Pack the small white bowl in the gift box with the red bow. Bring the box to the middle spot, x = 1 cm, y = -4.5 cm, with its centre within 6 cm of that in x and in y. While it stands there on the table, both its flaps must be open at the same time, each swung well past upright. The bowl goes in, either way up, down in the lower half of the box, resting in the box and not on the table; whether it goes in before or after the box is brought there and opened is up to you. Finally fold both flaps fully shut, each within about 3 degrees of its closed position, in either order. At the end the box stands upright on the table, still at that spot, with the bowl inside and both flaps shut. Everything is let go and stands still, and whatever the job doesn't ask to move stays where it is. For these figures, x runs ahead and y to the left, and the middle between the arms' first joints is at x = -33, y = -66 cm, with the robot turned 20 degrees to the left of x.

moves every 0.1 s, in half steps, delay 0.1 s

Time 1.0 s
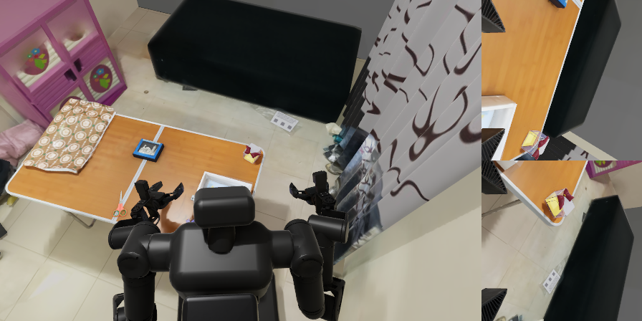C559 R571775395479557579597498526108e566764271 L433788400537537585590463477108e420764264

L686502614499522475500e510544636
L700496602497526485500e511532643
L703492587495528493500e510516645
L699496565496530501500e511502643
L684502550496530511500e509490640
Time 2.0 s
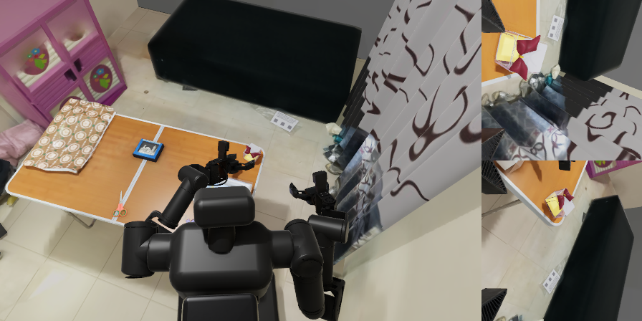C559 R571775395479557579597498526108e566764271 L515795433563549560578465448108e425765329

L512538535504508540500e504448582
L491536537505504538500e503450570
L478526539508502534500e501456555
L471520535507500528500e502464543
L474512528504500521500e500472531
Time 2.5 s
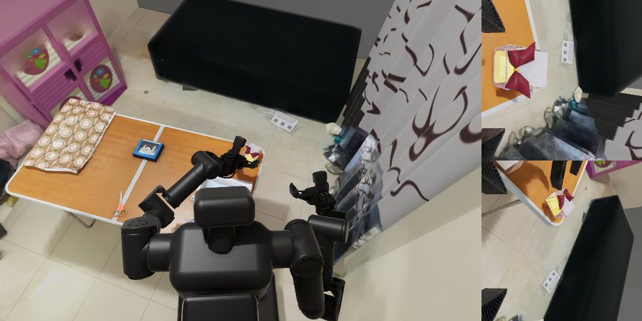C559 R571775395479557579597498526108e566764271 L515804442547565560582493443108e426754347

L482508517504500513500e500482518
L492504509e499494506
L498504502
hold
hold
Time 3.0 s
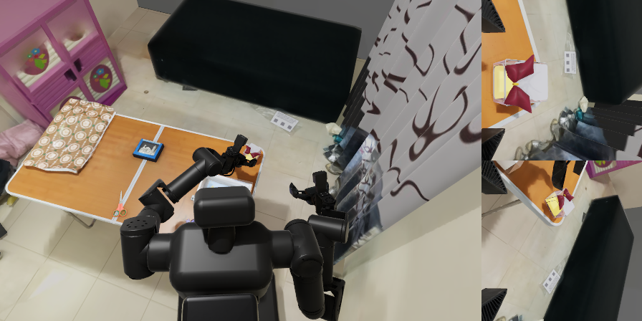C559 R571775395479557579597498526108e566764271 L512805445542567561582500443108e427751350

hold
L510526512
L520550524
L521552518
L519546526498498502494
L524544535500498500494
L515528525500500500493e537474521
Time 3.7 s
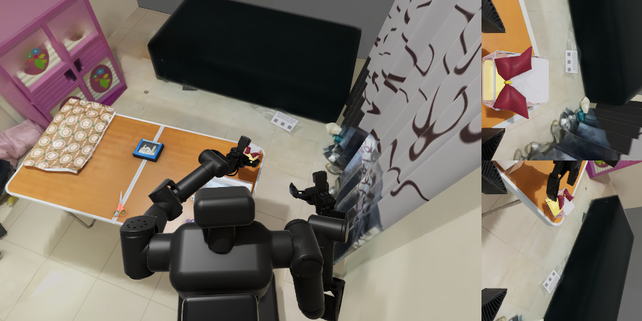C559 R571775395479557579597498526108e566764271 L518815451542567561583500444107e435749352

L504516513500500502491e512474521
L500506512502500502494
L499504506502500502488
L500502502500500502488
L500500500500500500488
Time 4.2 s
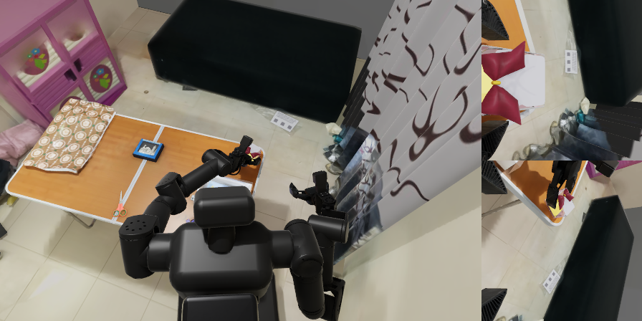C559 R571775395479557579597498526108e566764271 L519819453542567561583500444094e439744356

L497498504502500500488
L498500502500500500488
L500500500500500500488
L500500500500500500488
L500500500500500500488
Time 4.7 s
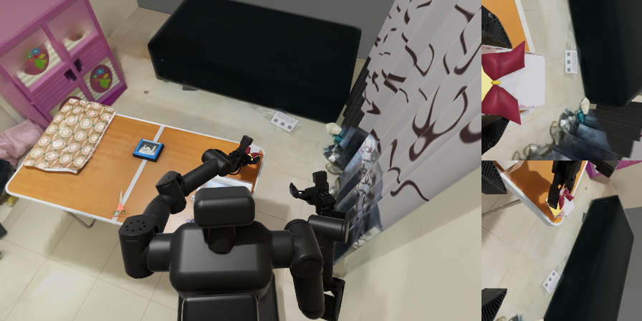C559 R571775395479557579597498526108e566764271 L519818454542567562583500444080e439744357

L500500500500500500494
L500500500500500500494
L500456500500500500494
L500410500500500500504
L505424507
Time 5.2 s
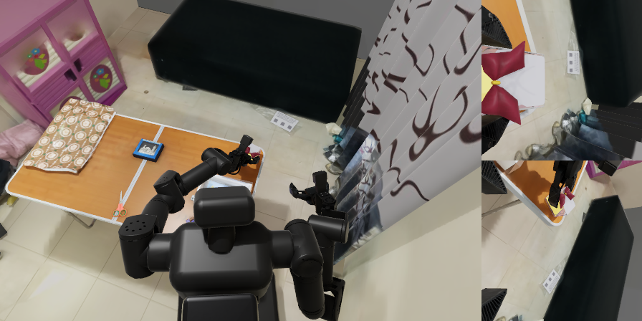C559 R571775395479557579597498526108e566764271 L519817453541568561583500444080e438743357

L505468505
hold
hold
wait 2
L498500502e500502500
L490500508499500496500e494504497
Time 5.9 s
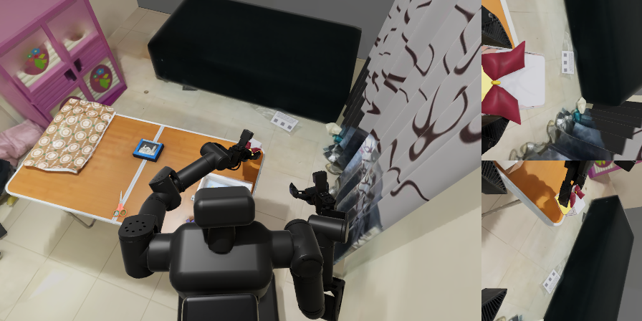C559 R571775395479557579597498526108e566764271 L519807454542567562583500444080e434741359

L480500517500498490500e485508493
L462500527501496486500e475514491
L445502532501496484500e470518486
L429500539503496482500e463520483
L415500540504496480500e457522479
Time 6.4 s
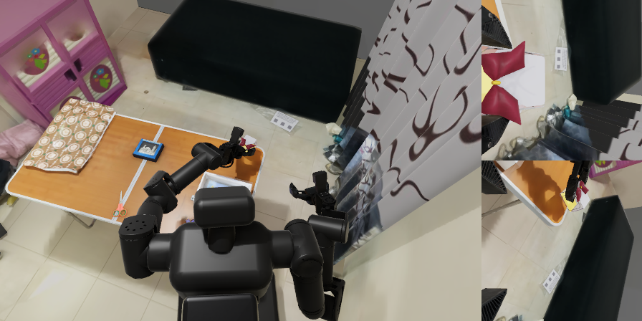C559 R571775395479557579597498526108e566764271 L512806459549561562582491444080e429744356

L397502539506496481500e452524474
L377502535507498483500e447524469
L362504526509500485500e444524465
L348502519511500488500e441522460
L336506505512502492500e439520458
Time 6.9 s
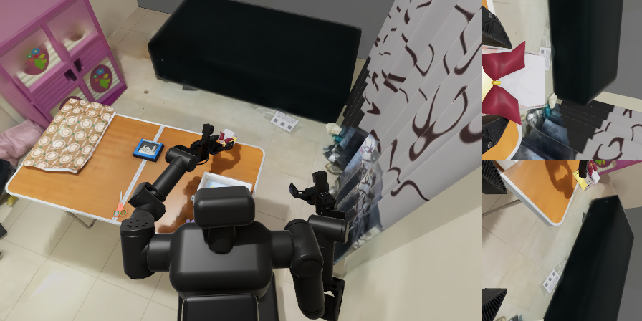C559 R571775395479557579597498526108e566764271 L487805467558549565580483442080e417749350

L327508489511504498500e438516453
L322510471510506502500e436512451
L323508457509510506500e437508449
L324510441508512512500e439504449
L329512428504512513500e441500448
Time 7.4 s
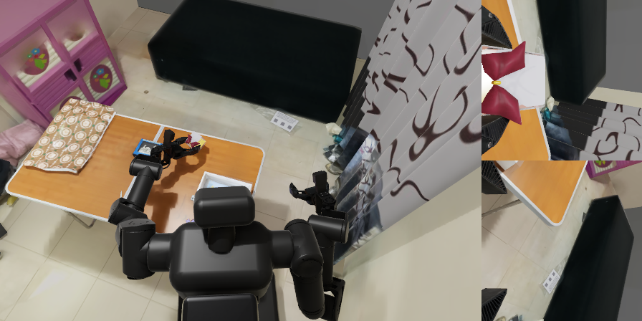C559 R571775395479557579597498526108e566764271 L441806461564542564574489433080e400753337

L337512415501516516500e445496448
L346510411499516518500e448492453
L355508407494514519500e452488454
L370508403492516519500e457486457
L385502408492516519500e463484462
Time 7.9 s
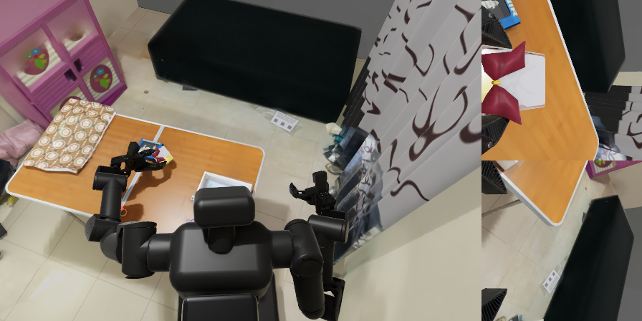C559 R571775395479557579597498526108e566764271 L403808438567553553563499422080e387751325

L399504413490514518500e468486467
L415502422491512515500e473486470
L433498438491508513500e478488477
L450500452492506509500e485490483
L473498472497504506500e492494490
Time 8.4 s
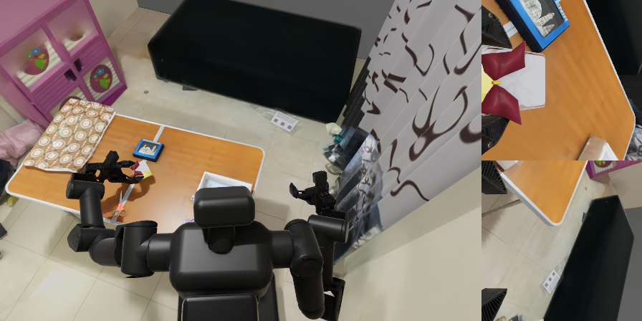C559 R571775395479557579597498526108e566764271 L381808418564565540553500415080e379748318

L488502489e497498495
L497502495
hold
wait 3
L500516500
L500530500
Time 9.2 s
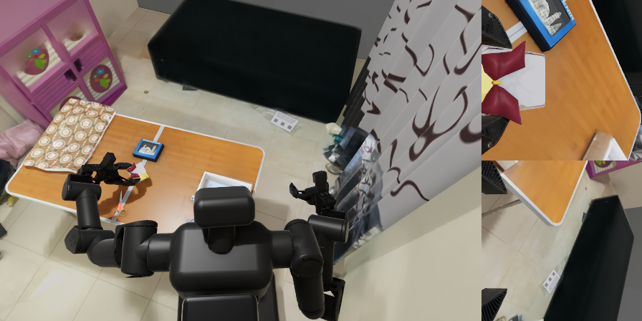C559 R571775395479557579597498526108e566764271 L378808416563567539552501415080e379747317

L502536500
L500528500
L500522500
L500518502
L502512502
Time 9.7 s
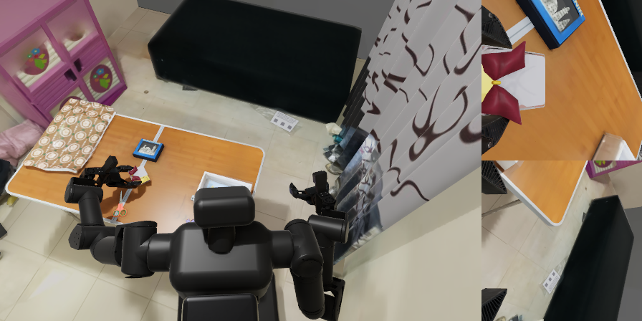C559 R571775395479557579597498526108e566764271 L378814415563567539552501415080e380748320

L502510502
L500510500
L500512500
L500514500
L502512500
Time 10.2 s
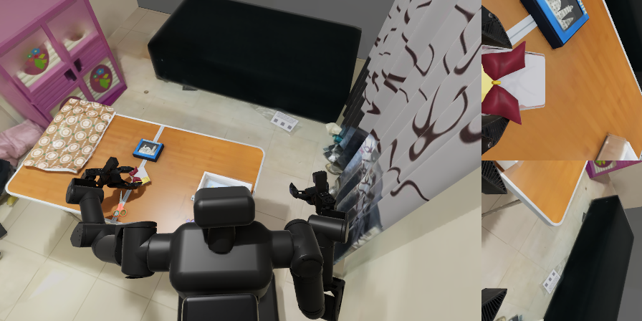C559 R571775395479557579597498526108e566764271 L378817415563567539552501415080e381747322

L502506500498500500515
L500502502498500500515
L500502500500500500512
L502502498500500500506
L502502500
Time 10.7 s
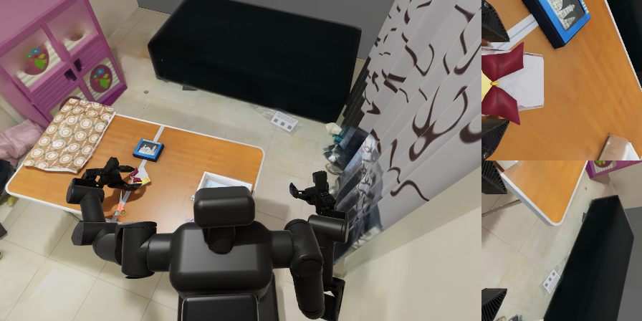C559 R571775395479557579597498526108e566764271 L378818415563567539552500414093e382747324

hold
hold
hold
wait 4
L517480509
L533460519
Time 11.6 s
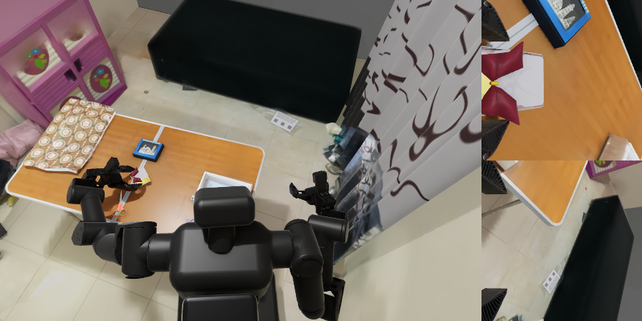C559 R571775395479557579597498526108e566764271 L379818416563567538552500415094e382748323

L540452524505500497500
L538458524505500493500
L524476515503500494492
L509490506502500498492
L502496502500500498484
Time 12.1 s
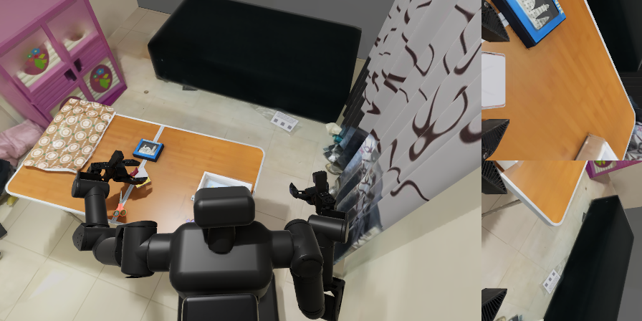C559 R571775395479557579597498526108e566764271 L387810420565565540552500415091e382749319

L500498500500500498484
L500498500500500500484
L500498500500500500484
L500496502500500500484
L500498502500500500484
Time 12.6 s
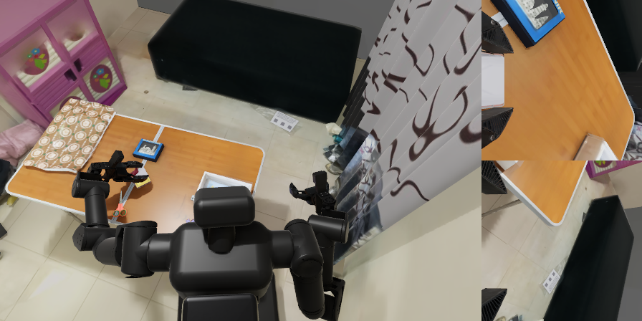C559 R571775395479557579597498526108e566764271 L387810420565564540552500415067e382749319

L500500500500500500484
L500500500500500500485
L498502500500500500490
L498502498500500500491
L500502498500500500492
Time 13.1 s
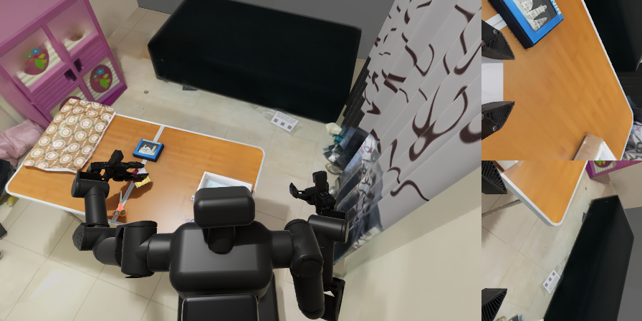C559 R571775395479557579597498526108e566764271 L387809421565564540552500415055e382749319

L500502498500500500492
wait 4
L500500500491500515490
L500496500482500529490
L502496498479502535490
L506498501479502535490
L507498503481502535490
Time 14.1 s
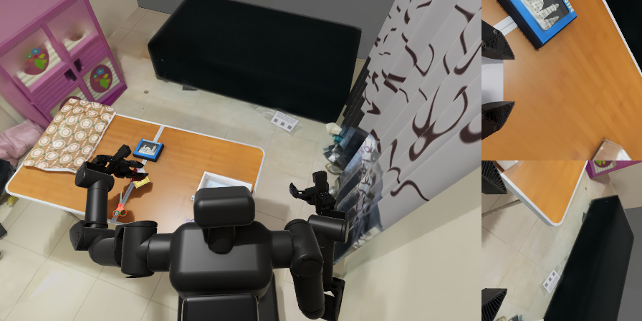C559 R571775395479557579597498526108e566764271 L386809420553578533553500415055e380748318

L507498503481502533490
L507498503479502533490
L507498503479502533490
L507498503479502533490
L507498503479502533490
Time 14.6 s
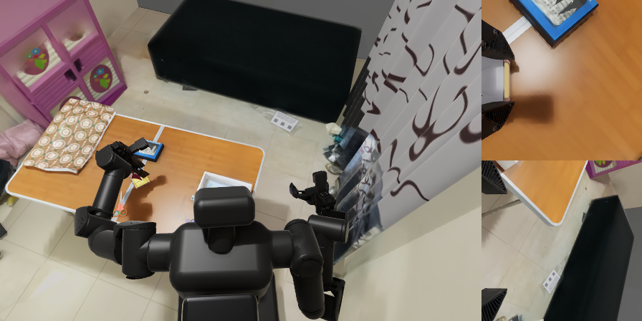C559 R571775395479557579597498526108e566764271 L386810420526595516553500415055e380744326

L507498503479502533490
L507498505479502533490
L507498505479502533490
L507498505481502533490e535470562
L505498505479502533490e539468563
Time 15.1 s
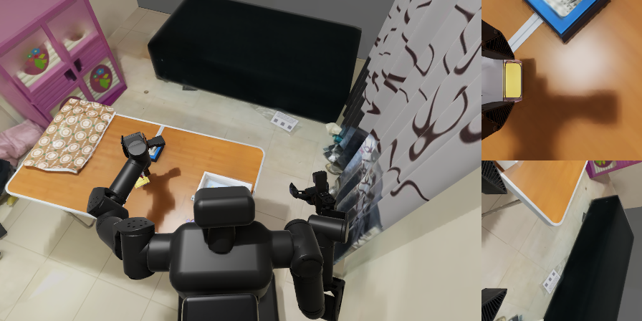C559 R571775395479557579597498526108e566764271 L386810420492600495553500415055e389740341

L502498502479502535490
L504500503479500535490
L501502504479500535490
L501500504488500520515
L500500502497502506515e512490512
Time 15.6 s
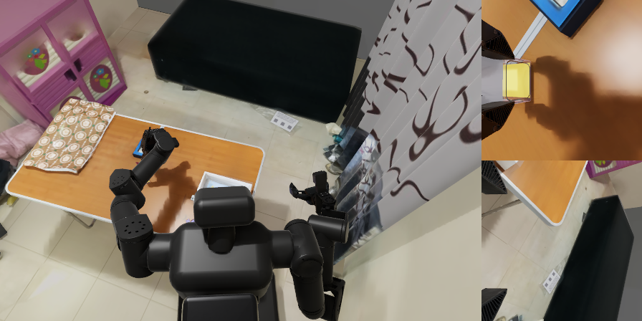C559 R571775395479557579597498526108e566764271 L386811420464591478553500415056e402736355

L496498499500500500511e495490503
L499492506502500500505
L503496505
L503496505
L502498502
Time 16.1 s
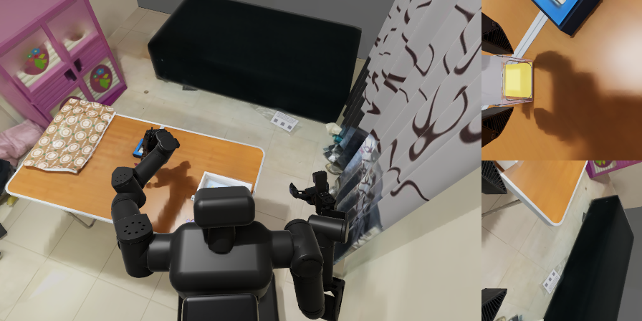C559 R571775395479557579597498526108e566764271 L386811420463590477553500415068e404735356

L500494502507500487500
L498490500515500474500
L493486497520500471500
L497488495518500471500
L499490496518500469500e434486452
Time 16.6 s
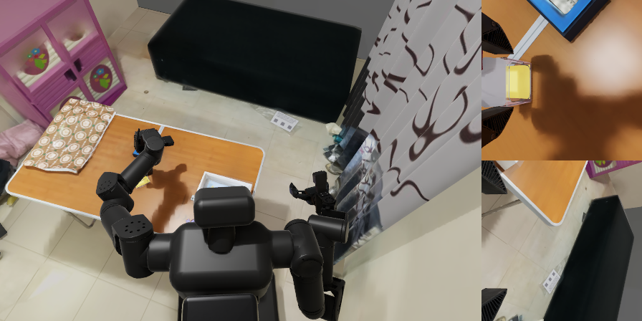C559 R571775395479557579597498526108e566764271 L386809420476596486552500415068e393735350

L497490495518500469500e436484451
L491484494518500473500
L495486495518500471500
L495488495518498471500
L493488495518498471500
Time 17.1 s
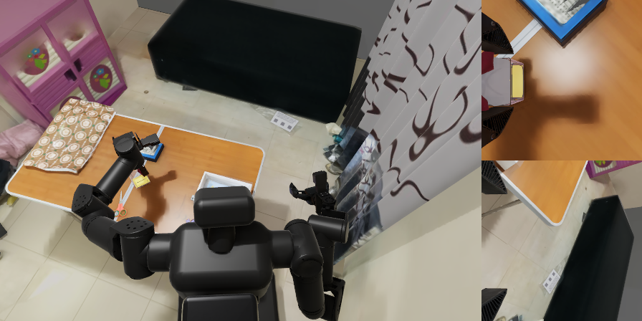C559 R571775395479557579597498526108e566764271 L385806420503600502552500414068e379733337

L495488493518500469500
L491488492518500471500
L491490492516498471500
L491490494516498471500
L487492493518498471500
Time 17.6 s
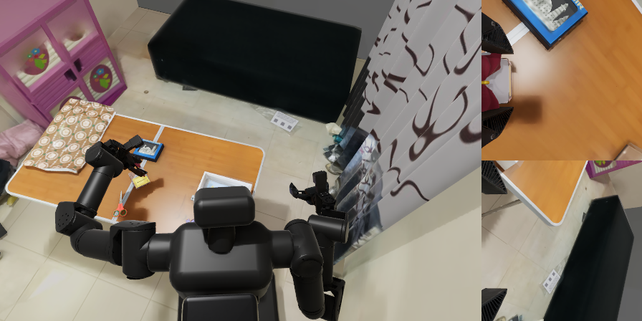C559 R571775395479557579597498526108e566764271 L385802420533592520552500414068e371733323

L487492491518498473500
L489498492507498485492
L491502494501498496492
L500500500500500498484
L500502500500500500484
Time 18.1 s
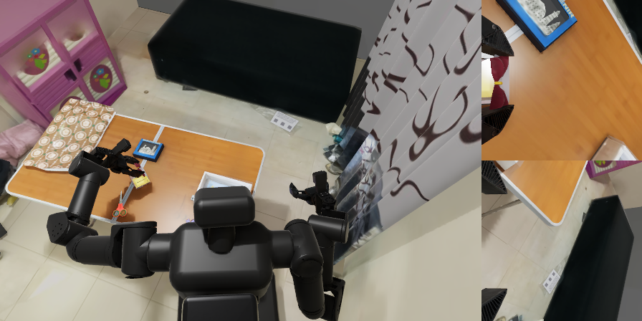C559 R571775395479557579597498526108e566764271 L384800419546584529552500415063e369734317

L500502498500500500486
L500502498500500500490
L500500498500500500492
L500500498498500500492
hold
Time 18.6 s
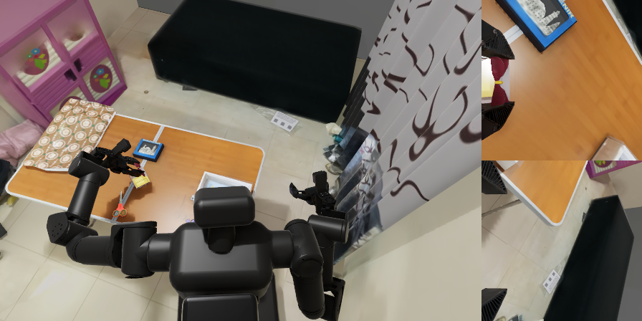C559 R571775395479557579597498526108e566764271 L383800419546584529552501415055e369734316

hold
hold
hold
L504496503491500513490
L509494506482500527490
L518492510481502533490
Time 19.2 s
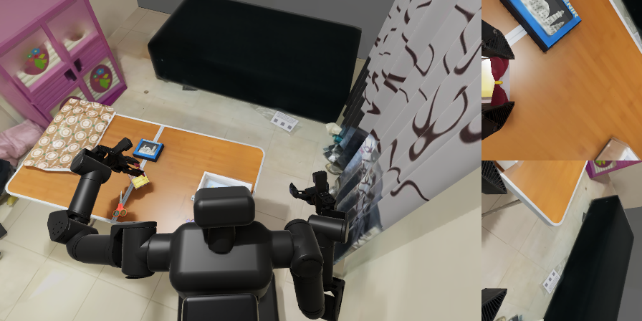C559 R571775395479557579597498526108e566764271 L383800418540588525553499415055e369733319

L522494512481502533490
L522494512481502533490
L522494512481502533490
L522496514482502531490
L520498514482502531490
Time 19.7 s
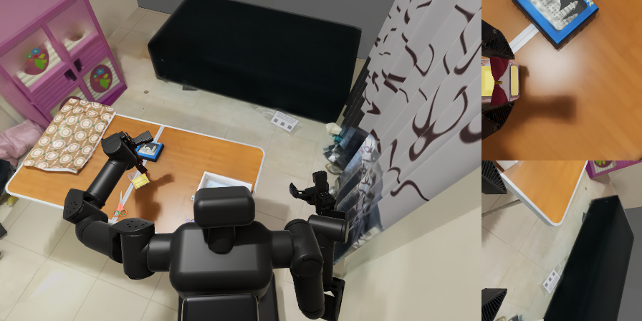C559 R571775395479557579597498526108e566764271 L386800420514599508553500415055e374732332

L516500513479502533490
L514502513479502535490
L512502512481500535490
L510502510481500533490e564468570
L508504510482502531490e567468564
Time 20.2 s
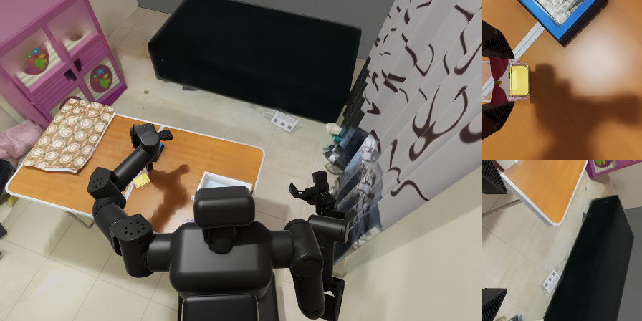C559 R571775395479557579597498526108e566764271 L390802422482598488553499415055e390729351

L500498510484502531490
L503500507487500524490
L503502505490500518490
L501504504491500517490e558490528
L501506504488500518490e568490528
